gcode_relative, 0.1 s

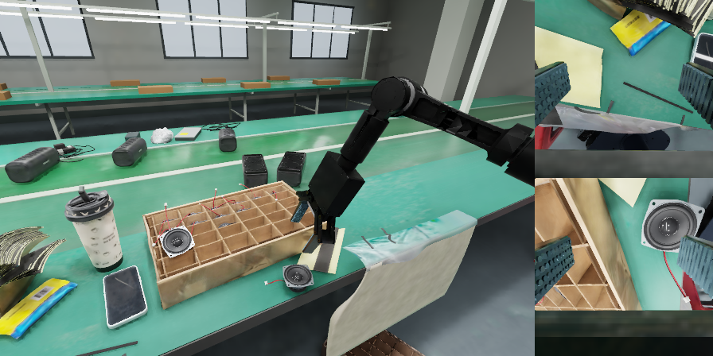R 576 -79 116, 13 35 -93, -95 -22 -21, 82. L 346 495 194, 28 1 -96, 63 -76 18, 84. Base. Camera 97 0 495, 90 0 -43, 0 -100 1

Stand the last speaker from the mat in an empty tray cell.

T1 G91 G1 X-9.6 Y-11.1 Z-16.8 A0.2 B4.1 C-2.0 S84.2
